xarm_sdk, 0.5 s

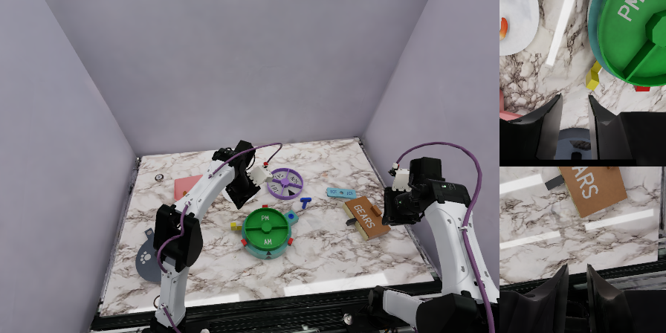R 220 -372 204, 41 -8 -91, -17 -98 0, 20. L 371 82 138, 11 -22 -97, -91 -42 -1, 27. Camera -100 73 882, 65 -4 -76, -9 -100 -2
right.set_servo_cartesian([220.2, -372.1, 203.8, 179.8, -24.6, -10.0])
right.set_gripper_position(163)
left.set_servo_cartesian([371.3, 82.3, 138.4, -179.6, -14.3, -65.2])
left.set_gripper_position(221)

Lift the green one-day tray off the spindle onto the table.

right.set_servo_cartesian([220.1, -372.0, 203.6, 179.9, -24.4, -10.0])
right.set_gripper_position(166)
left.set_servo_cartesian([299.4, -9.9, 124.1, -180.0, -14.8, -91.0])
left.set_gripper_position(225)
